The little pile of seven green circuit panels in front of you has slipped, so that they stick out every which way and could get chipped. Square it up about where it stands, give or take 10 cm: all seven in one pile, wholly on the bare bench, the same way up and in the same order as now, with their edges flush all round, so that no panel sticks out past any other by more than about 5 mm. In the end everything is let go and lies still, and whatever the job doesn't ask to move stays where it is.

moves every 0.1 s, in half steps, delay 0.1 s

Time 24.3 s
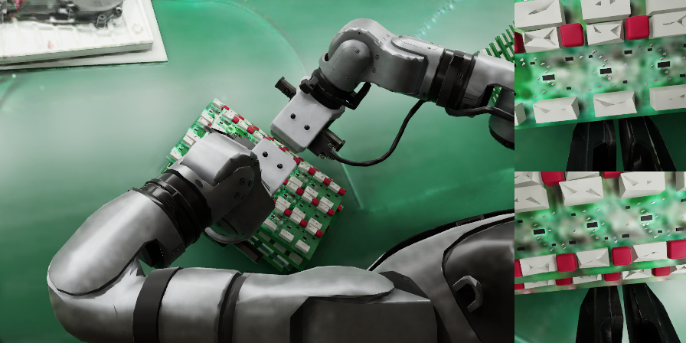C557 R568681354481594471418501557006e615621346 L551682328521594527582498443006e513629290

R491496486495496505500 L511492517505498495500
R491496486495496503500 L511492515505498495500
R491496486495496505500 L511492515505498495500
R492496488497496503500 L509492514505498495500
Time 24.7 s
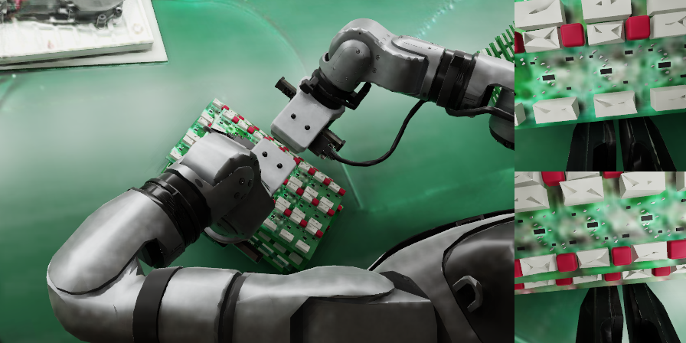C557 R568681354480593470418500557006e616621346 L551682328521594527582498444006e512629290

R492496490 L509492514505498495500
R492498490 L509492514505498495500
R496498499 L509492514505498497500
R496498499 L509492514505498497500
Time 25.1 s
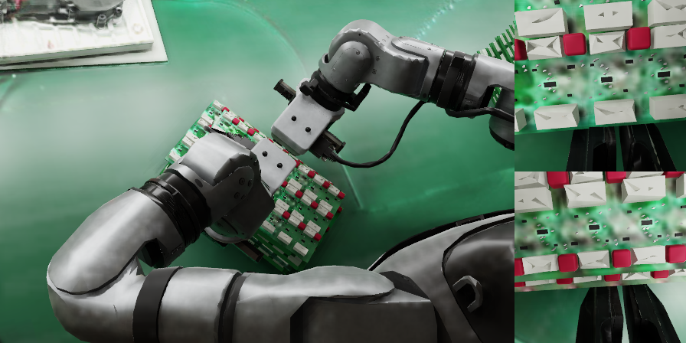C557 R567681352480593469417500555006e616621346 L551682328521594527583498444006e513629290

R497500497 L508492512
R496498499 L507492514505500497500
R496498499 L509492514505500497500
R497500497 L507492514505500497500
R496500499 L508492512505498495500
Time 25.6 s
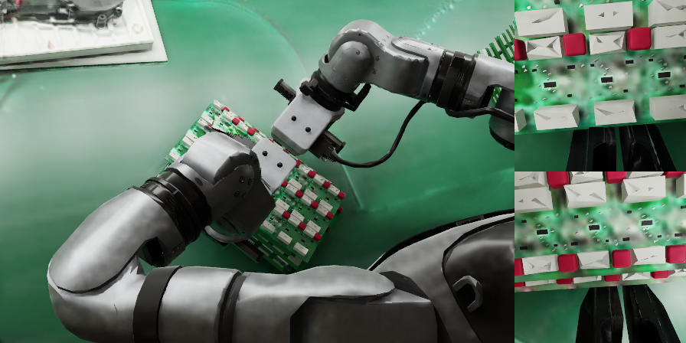C557 R567681352480593469417500555006e616621346 L551682328521594527583498444006e513629290

R496498499 L509492512505498495500
R497498497 L509492512505498495500
R497500497 L508492512505498497500
R496500499498500502537 L509492512505500495537
R497500497498500500537 L508492512505500497537
R502500502500502500523 L505494515507498497523
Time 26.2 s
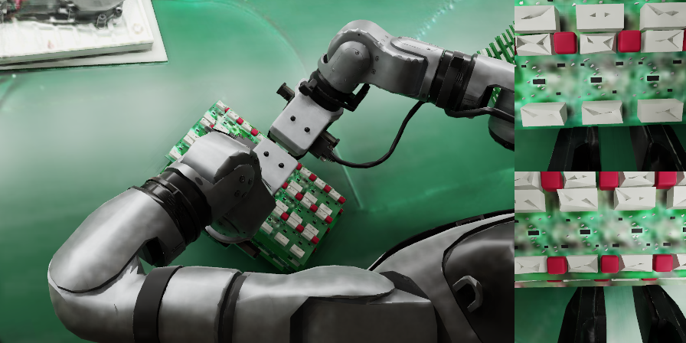C557 R567680352479593469417500555029e615621346 L553682327523594526582496443028e513629290

R502502500500500498505 L498494518508496502506
L498494516508498502500
L498494516506498501500
L498494516506498499500
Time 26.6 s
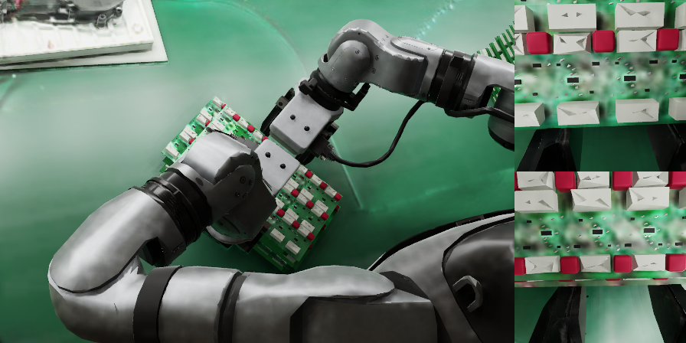C557 R567680352479593468417500556042e615621346 L553682327523594526582495443042e513629290

L498494516506498499500
L498494516508498500500
L498494516508496502500
L498494516508496502500
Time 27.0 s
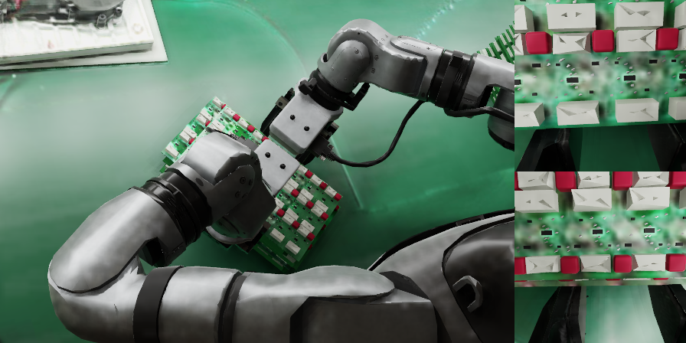C557 R567680352479593468417500555042e615621346 L553682327523594526582495443042e513629290

L498494516506496501500
L498494516506498499500
L498494516506498499500
L498494516506498499500
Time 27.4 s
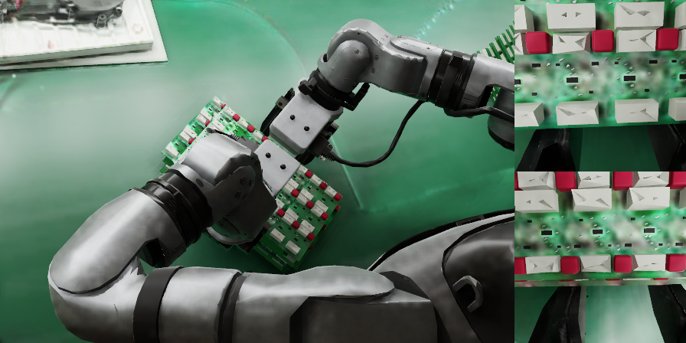C557 R567681352479593468417500555042e615621346 L553682327523594526582496443042e513630290

L498494516506496501500
L498494516506496501500
R502502502 L497494514506496501500
R503502505 L495494511506498499500
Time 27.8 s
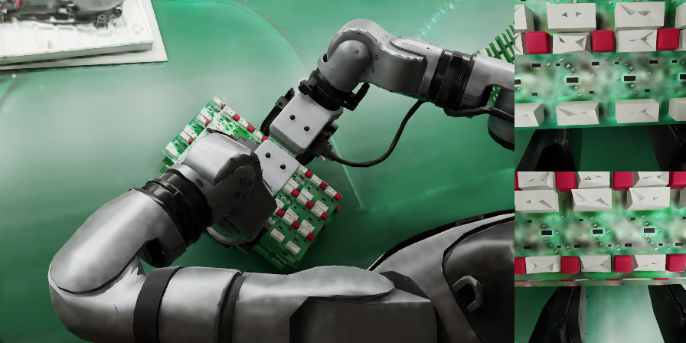C557 R567681352479593468417500555042e615621346 L553682327523594526582496443042e513630290

R508502510 L492494506506498499500
R511502515 L489494502506498499500
R511500515 L490494500
R514498520 L489494495
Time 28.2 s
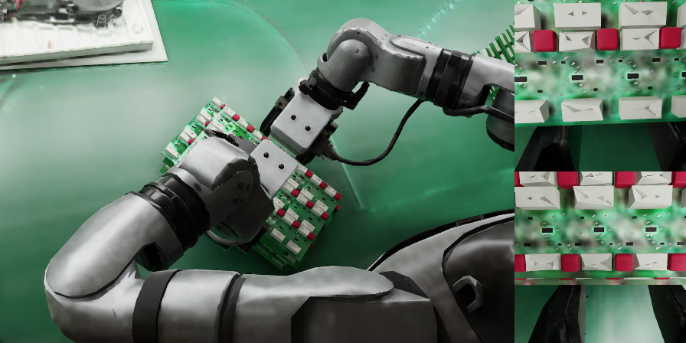C557 R567681352479592467416500553043e615621346 L553682328524593529583496444043e512629289

R514496522 L488496489
R515494524502506498500 L487496487
R514494528504508499500 L486500482
R514494530504508499500 L488502483
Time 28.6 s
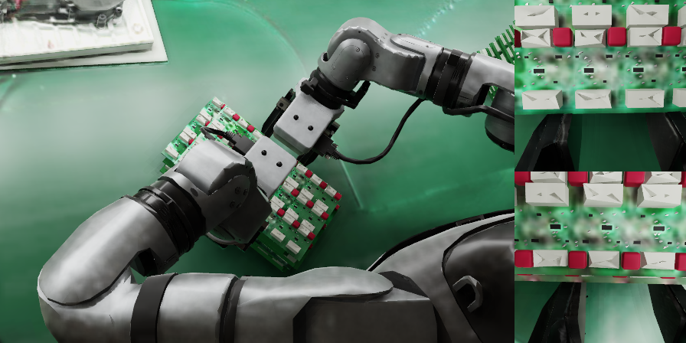C557 R567681352480592465414500551043e615621346 L551680328524592532583497445043e511628287

R515486532505510497500 L488496481
R519478535505510497500 L486488478495502503500
R516474530505510497500 L488484479495502503500
R511474525504508499500 L492482482493502503500
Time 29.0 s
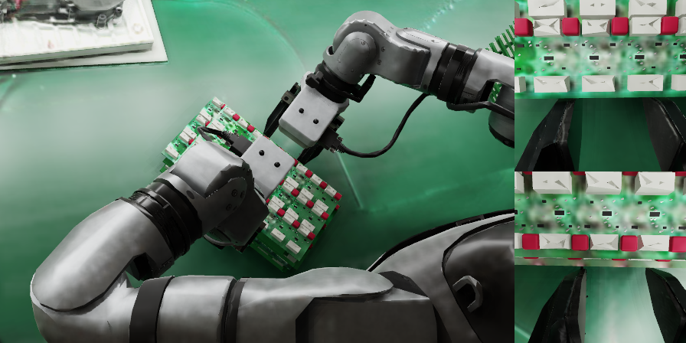C557 R568679354480592466414501552043e615620346 L550678327524592532583498445043e510626286

R507480522504508499500 L493490486495502503500
R509488523504508499500 L493498486495502505500
R509494523505510497500 L493504486495502505500
R509494525505510497500 L493506486493502505500
